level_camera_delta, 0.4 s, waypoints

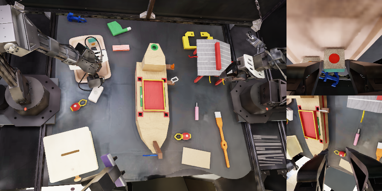R 409 632 302, -53 85 3, 85 53 3, 32. L -107 825 459, -25 75 61, -93 0 -38, 36. Camera 861, 17 93 32, 98 -18 0

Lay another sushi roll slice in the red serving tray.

R500501500500500499501 L499487499500500504464
